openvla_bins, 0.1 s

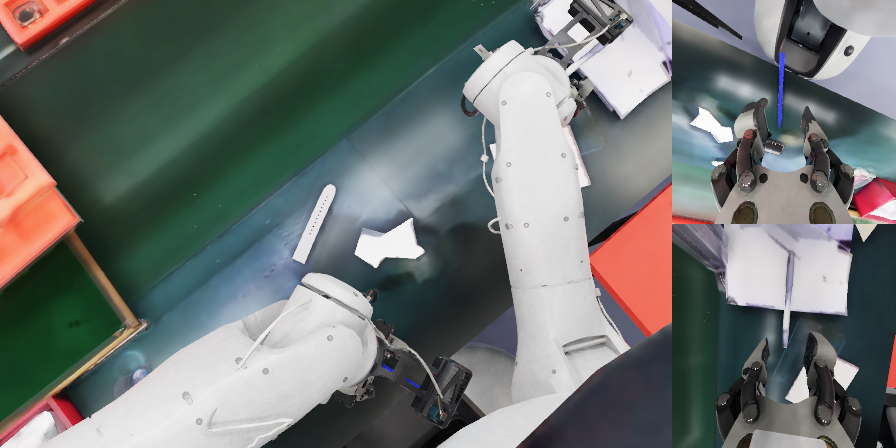R 307 -199 903, 46 -28 84, 69 71 -14, 49. L 51 184 821, 29 33 90, -47 87 -16, 43. Camera 909, 0 -19 -98

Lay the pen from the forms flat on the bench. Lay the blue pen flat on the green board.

129 128 129 127 129 131 103 129 128 130 129 129 132 89
